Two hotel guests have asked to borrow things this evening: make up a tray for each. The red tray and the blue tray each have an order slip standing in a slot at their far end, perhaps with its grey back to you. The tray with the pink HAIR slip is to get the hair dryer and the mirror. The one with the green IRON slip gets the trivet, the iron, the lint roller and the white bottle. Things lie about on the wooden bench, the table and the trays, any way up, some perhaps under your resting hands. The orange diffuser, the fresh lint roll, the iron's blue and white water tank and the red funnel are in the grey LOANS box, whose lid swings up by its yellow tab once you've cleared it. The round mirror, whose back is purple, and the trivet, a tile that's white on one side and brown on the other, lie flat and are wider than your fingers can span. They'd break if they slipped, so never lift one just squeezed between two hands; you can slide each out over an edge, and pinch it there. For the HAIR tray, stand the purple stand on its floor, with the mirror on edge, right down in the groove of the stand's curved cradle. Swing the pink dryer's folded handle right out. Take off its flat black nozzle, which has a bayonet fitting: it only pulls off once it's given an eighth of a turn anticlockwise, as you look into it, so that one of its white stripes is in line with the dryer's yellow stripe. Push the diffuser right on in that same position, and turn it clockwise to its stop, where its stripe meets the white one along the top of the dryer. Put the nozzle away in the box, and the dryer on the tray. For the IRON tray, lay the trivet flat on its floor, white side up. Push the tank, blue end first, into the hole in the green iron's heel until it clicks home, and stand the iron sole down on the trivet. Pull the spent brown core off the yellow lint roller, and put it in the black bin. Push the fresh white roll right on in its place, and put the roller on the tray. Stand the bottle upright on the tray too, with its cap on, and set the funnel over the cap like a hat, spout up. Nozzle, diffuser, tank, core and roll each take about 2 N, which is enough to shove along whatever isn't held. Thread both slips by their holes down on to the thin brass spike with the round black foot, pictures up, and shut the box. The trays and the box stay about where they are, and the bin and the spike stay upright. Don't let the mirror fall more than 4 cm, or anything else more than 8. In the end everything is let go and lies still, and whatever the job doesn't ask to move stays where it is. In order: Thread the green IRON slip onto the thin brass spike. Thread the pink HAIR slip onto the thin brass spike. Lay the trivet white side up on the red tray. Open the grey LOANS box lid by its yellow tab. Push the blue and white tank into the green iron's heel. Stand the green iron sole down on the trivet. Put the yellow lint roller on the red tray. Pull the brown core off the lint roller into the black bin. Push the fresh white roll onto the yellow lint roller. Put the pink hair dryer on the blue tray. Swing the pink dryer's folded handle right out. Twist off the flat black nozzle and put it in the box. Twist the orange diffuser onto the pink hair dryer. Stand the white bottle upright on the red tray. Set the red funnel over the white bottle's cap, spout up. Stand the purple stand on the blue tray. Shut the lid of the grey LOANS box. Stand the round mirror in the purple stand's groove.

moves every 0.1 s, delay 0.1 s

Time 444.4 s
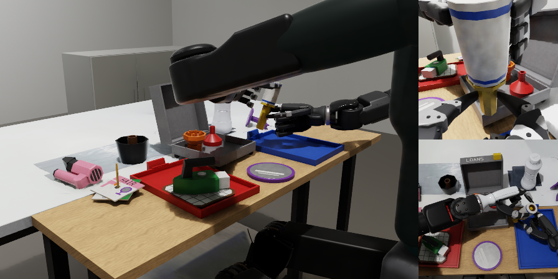C517 R537563507410506457457506590019e648546516 L542543509595510531469499595036e495524415

L497506500e501506498
L497506500
L497506500
L497506500
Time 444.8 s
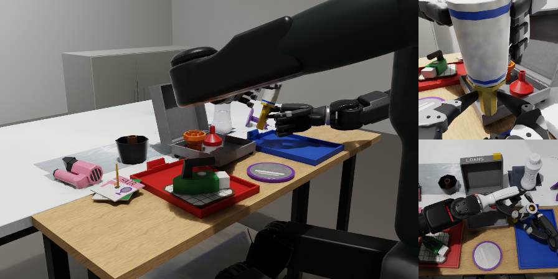C517 R537563507410506457457506590019e648546516 L542543509595510530470498595036e495525414

L497505500
L497505500
L498506499
L498507498497499500490
L498507498496499499490
L498508497497499499490
L498507497
L498507497
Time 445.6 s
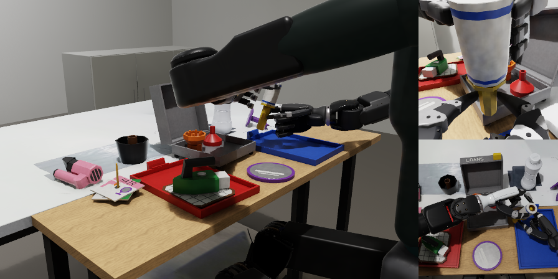C517 R537563507410506457457506590019e648546516 L542544509595509531469500595036e495525414

R500498501 L498507498
R500498501 L498507498
L498507498
L498507498
L498507498
L498507498
L500501498498499501521
L502496498498499501521
L502497498498500500516
R501510499 L502491500501501499505
